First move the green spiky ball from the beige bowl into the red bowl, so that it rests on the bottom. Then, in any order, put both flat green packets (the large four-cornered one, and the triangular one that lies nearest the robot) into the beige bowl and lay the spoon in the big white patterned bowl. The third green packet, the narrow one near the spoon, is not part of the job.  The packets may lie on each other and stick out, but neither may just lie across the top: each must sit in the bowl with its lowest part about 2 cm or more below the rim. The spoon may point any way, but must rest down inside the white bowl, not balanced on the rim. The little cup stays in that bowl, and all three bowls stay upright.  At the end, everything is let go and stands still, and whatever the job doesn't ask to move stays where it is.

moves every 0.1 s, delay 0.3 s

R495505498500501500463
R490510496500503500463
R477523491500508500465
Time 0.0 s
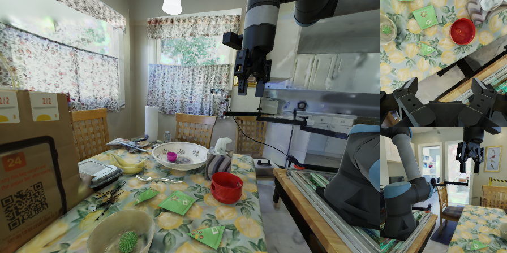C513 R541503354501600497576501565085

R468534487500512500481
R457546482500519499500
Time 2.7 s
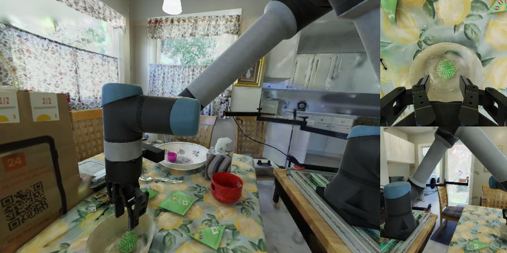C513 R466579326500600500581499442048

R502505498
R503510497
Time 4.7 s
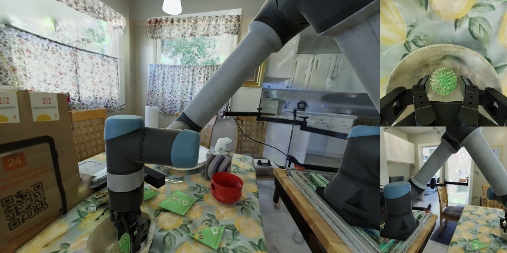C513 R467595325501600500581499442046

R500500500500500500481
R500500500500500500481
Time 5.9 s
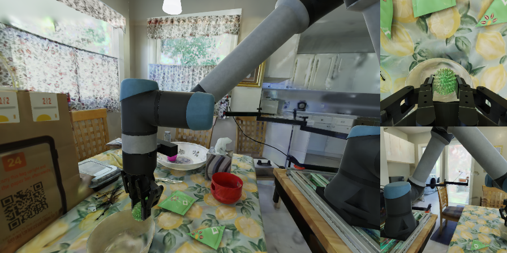C513 R478573333501600500578499438031

R558499550500509500490
R558499550500509501490
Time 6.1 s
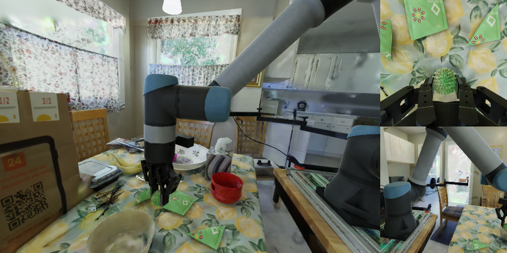C513 R489572342501600500575500434031

R558499550501509501490
R558499551501508501490
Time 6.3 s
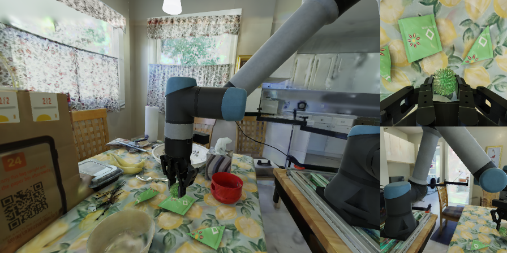C513 R500573351501600499572499430031

R559499550501507501490
R559499551500507500490
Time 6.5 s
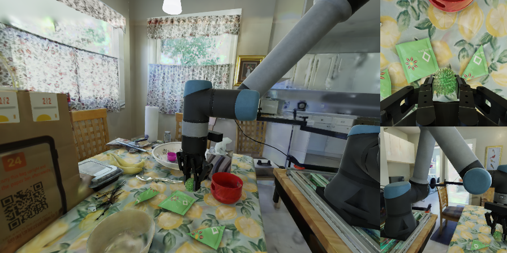C513 R511573360501600499568499426031

R555501547500505500490
R549502543500504500490
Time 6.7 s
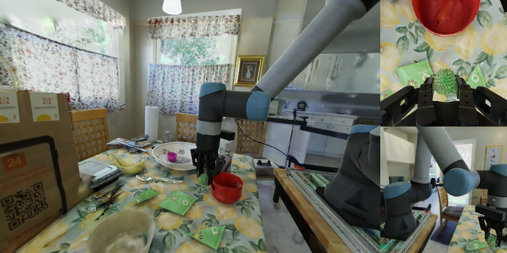C513 R522573368500600500564500423031

R535504530
R522505520
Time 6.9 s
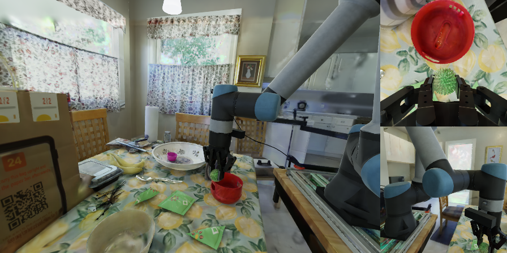C513 R532573377501600499561499421031

R508503509
R503501505
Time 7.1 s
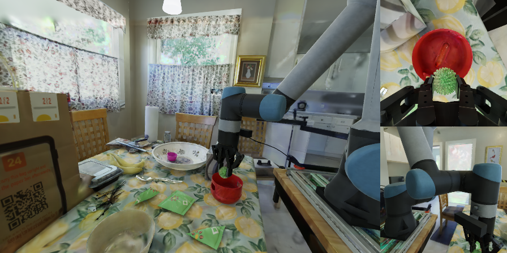C513 R540574383501600499560499420031

hold
hold
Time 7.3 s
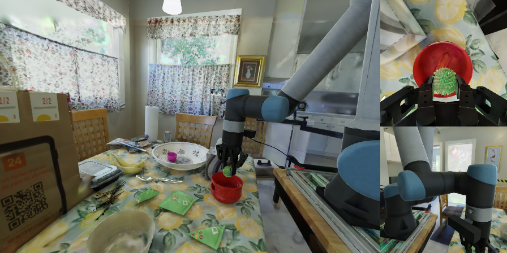C513 R542575385500600499560499420031

hold
hold
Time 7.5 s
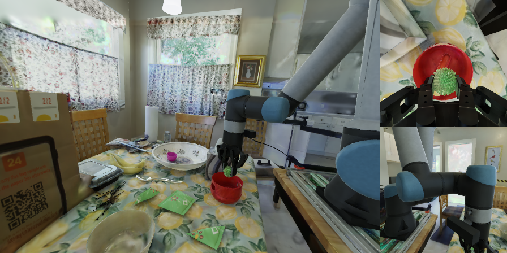C513 R542575385500600499560499420031

R499505502
R498511502
R499525502
R500533500
R501534499
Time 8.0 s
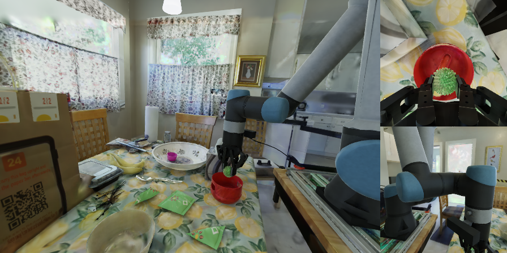C513 R542577386500600500560500420031

R501528499
R501519499
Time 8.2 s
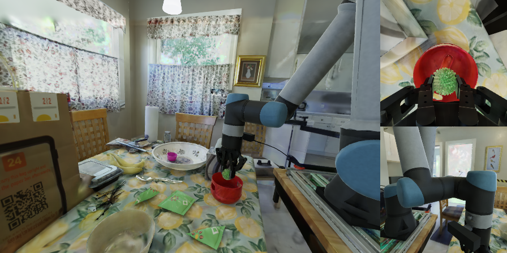C513 R542583386500600500560500420031

R501514499
R501508499
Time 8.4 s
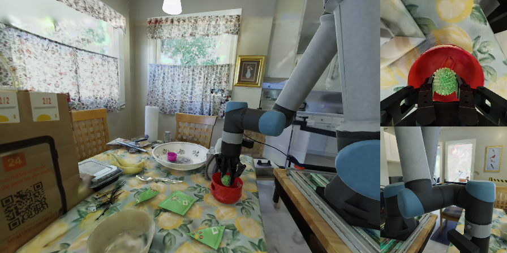C513 R542588386500600500560500420031

R501505499
R501503499500500500514
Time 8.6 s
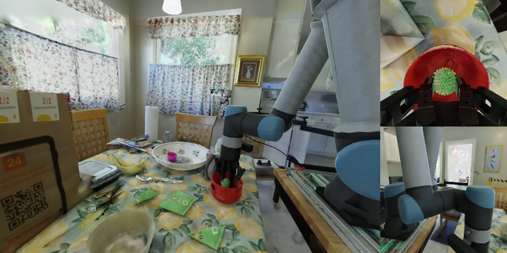C513 R542590386500600500560500420031

R501502499500500500513
R501502499500500500513
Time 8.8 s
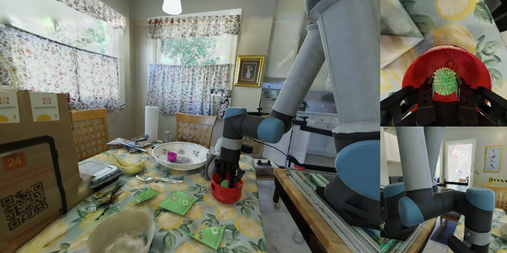C513 R542591386500600500560500420031

R501501499500500500505
hold
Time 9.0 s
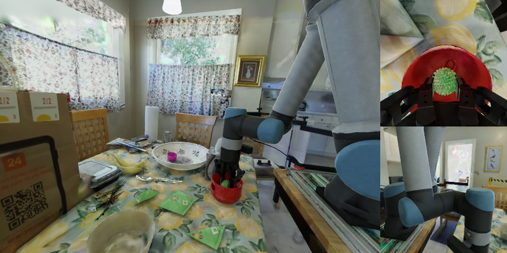C513 R542592386500600500560500420039

hold
hold
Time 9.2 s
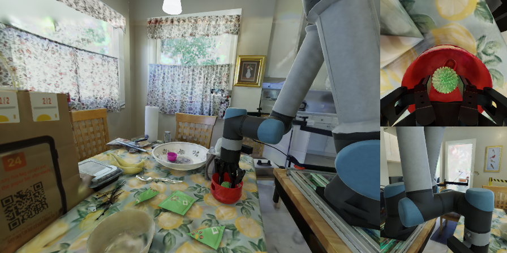C513 R542592386500600500560500420045

R500492499
R500484499
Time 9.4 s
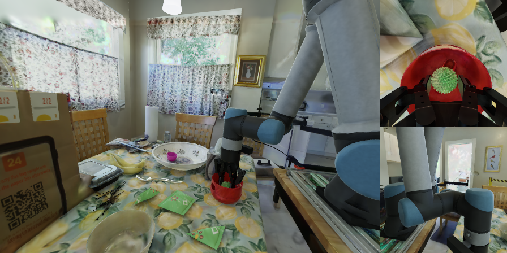C513 R542592386500600500560500420044

R498465495500501500500
R495453491500502500500
R485457471501506500500
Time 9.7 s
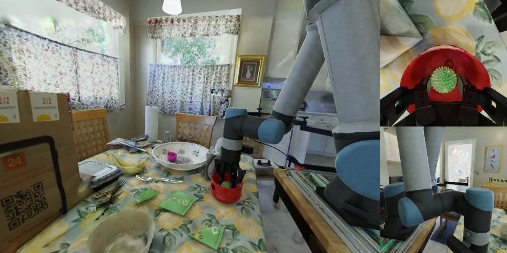C513 R542590386500600500560500420044

R477472454501508500500
R470494437501512501524
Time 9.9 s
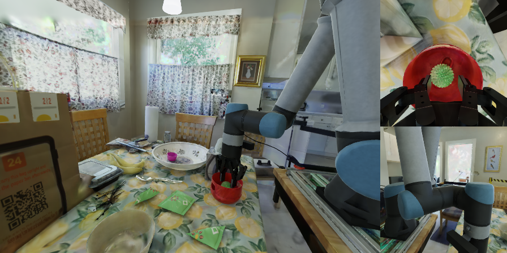C513 R542582384501600499559499419044

R468506433500513501524
R467516430500514501523
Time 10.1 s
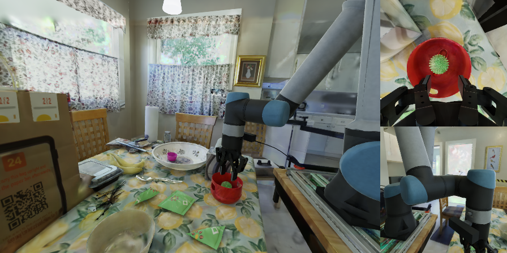C513 R538577376501600500555499416044

R467518429500513500510
R470524436500511500500
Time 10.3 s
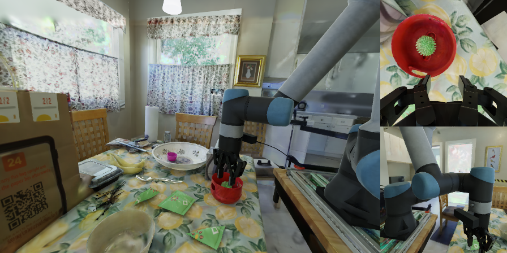C513 R533577365500600500547500412059

R473528443500509500500
R483527465500505500500
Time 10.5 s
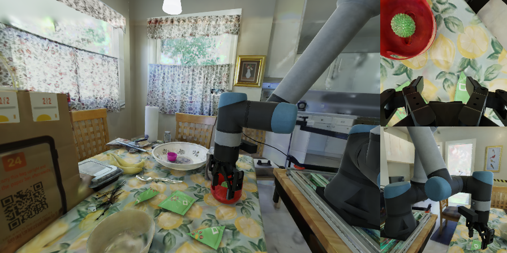C513 R527581352500600500540500408068

R490522481
R496512496
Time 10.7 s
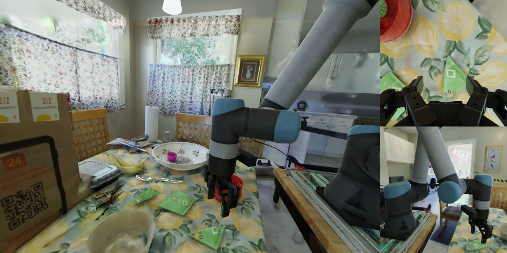C513 R522586341501600500534499406068

R497505497
R497499499
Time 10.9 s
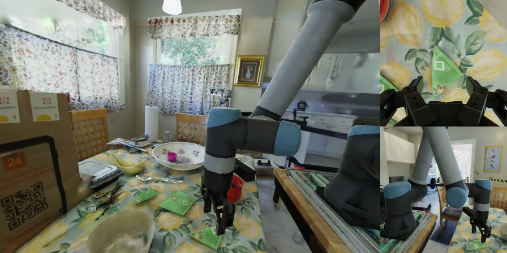C513 R521590337501600500532499405068

R498499499
R498499500
